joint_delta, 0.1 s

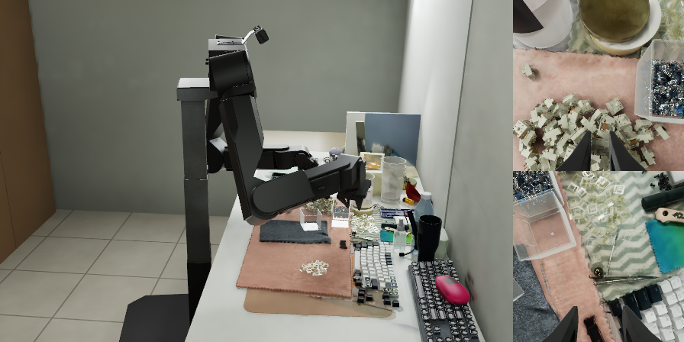R joints -12 33 20 -99 -42 36 76, 482 -190 117, 22 36 -91, 85 -53 0, 32. L joints -7 5 -28 101 -10 19 -64, 445 39 58, 54 -7 -84, -13 -99 0, 13. Torso joints 50. Base. Camera 65 -1755 810, 7 94 -34, 100 -8 0

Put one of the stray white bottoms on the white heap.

R500500500500500500500501 L500500500500500500500512 B500500500
